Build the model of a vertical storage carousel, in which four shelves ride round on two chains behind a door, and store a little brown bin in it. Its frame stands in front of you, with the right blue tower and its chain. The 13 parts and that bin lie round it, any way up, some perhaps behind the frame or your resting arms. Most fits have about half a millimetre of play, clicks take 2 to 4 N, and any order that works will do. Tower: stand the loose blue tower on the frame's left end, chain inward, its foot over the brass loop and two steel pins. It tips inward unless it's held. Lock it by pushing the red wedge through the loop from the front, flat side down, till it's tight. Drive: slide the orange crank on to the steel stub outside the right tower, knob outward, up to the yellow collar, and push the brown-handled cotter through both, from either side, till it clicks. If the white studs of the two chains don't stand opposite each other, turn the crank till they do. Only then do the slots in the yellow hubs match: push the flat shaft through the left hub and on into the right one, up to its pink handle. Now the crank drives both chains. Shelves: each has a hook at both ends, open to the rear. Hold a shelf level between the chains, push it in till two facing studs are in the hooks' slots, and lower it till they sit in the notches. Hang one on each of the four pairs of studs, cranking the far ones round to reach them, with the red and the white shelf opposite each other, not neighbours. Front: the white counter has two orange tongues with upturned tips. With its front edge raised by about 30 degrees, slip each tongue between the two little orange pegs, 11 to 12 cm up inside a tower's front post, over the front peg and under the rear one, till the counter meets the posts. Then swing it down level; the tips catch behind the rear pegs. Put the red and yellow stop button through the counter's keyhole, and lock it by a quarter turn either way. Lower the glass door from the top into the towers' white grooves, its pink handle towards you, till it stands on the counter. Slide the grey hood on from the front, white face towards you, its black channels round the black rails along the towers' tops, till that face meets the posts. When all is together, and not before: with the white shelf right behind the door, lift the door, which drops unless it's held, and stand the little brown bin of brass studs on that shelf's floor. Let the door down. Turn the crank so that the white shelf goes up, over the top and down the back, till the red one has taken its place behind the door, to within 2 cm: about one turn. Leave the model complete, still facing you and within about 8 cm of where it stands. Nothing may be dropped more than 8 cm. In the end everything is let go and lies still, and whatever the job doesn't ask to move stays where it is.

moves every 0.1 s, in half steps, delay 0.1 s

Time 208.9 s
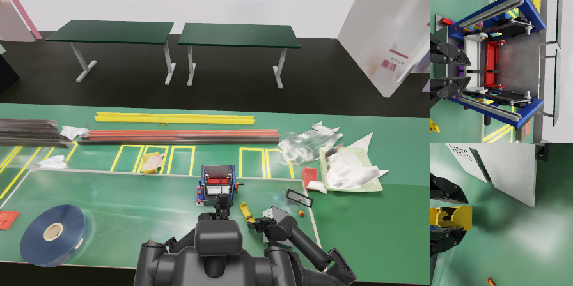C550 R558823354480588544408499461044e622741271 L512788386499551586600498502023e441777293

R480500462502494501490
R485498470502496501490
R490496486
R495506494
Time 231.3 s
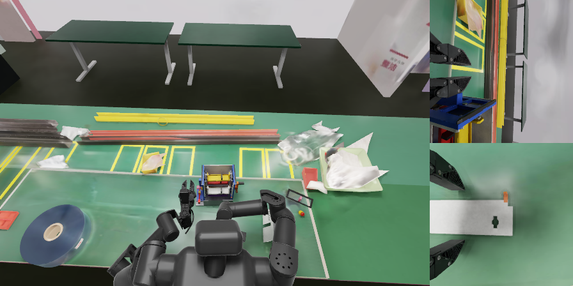C550 R511832328498600500475500403090e576733339 L463766397496526596600499504023e403766280

R502508501
R501504498
hold
hold
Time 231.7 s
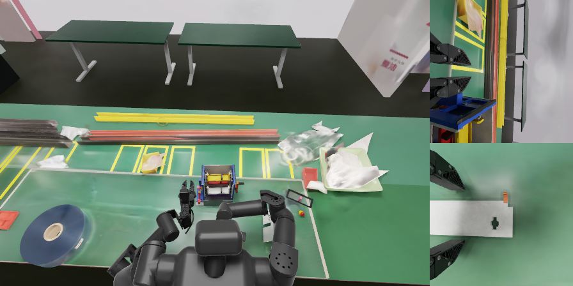C550 R511833329499600500475500403090e576733339 L463766397496526596600499504023e403766280

hold
R501502498498500499462
R501502498500500500462
R500500500500500500468
R503498500500502500484
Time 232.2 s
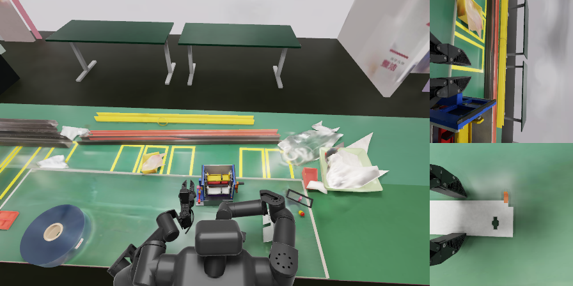C550 R511832328499600500475500403065e576733339 L463766397496526596600499504023e403766280

R503498502501502498487
R504498501500500500487
R502500501500500500487
R502464501
